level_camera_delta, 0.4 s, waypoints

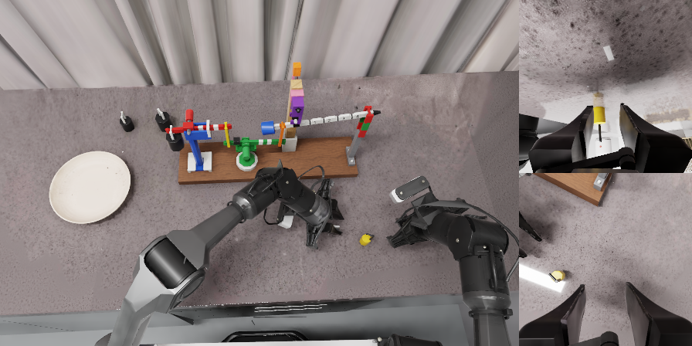R 313 727 264, -4 88 47, 88 -20 44, 42. L 180 815 278, 67 73 -15, 30 -8 95, 28. Camera 852, 0 89 45, 100 0 0

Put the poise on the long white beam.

R500500500500500500501 L523470482496502493499
